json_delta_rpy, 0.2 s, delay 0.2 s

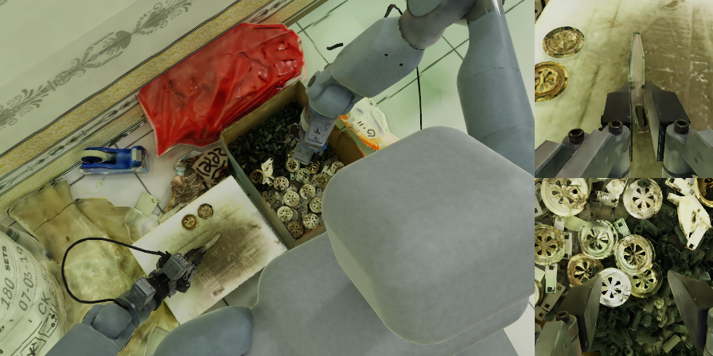R 357 -107 89, -5 22 -97, 70 70 13, 48. L 245 208 126, 28 -77 -57, -94 -33 -1, 11. Camera 16 158 1479, 23 -12 -97, -46 -89 0

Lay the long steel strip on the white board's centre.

{"right": {"position": {"x": 0.5, "y": 0.7, "z": -0.4}, "rotation": {"roll": 0.1, "pitch": -0.2, "yaw": 0.1}, "grip": 0.49}, "left": {"position": {"x": 0.9, "y": -0.2, "z": -3.0}, "rotation": {"roll": -0.4, "pitch": 0.1, "yaw": 0.2}, "grip": 0.27}}
